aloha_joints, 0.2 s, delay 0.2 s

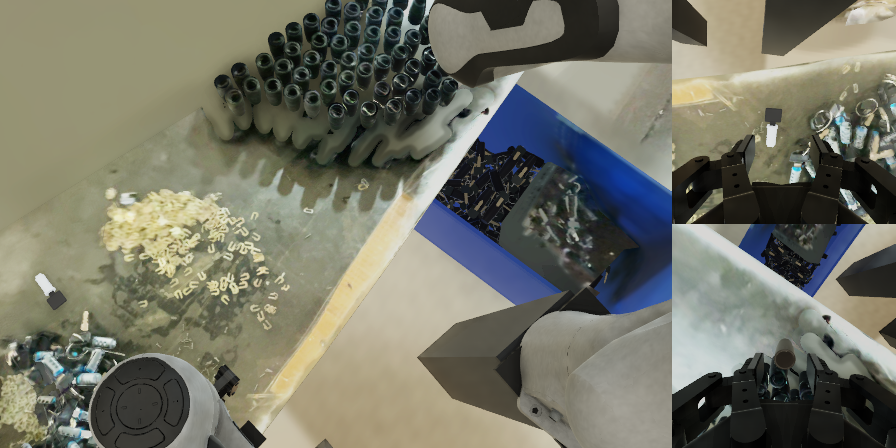R joints -15 3 -8 -150 0 154 65, 399 -404 90, 0 -1 -100, -72 69 -1, 40. L joints -24 -22 13 -176 24 148 96, 263 179 92, -4 14 -99, -10 98 15, 50. Camera 210 5 892, 15 -13 -98, -65 -76 0
[-0.414, -0.386, 0.229, -3.067, 0.423, 2.580, 1.679, 0.59, -0.258, 0.058, -0.145, -2.621, 0.008, 2.681, 1.139, 0.47]

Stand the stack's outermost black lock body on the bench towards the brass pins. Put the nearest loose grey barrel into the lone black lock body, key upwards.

[-0.782, -0.232, 0.726, -3.067, 0.598, 2.748, 1.705, 0.59, -0.257, 0.076, -0.144, -2.613, 0.029, 2.689, 1.143, 0.47]
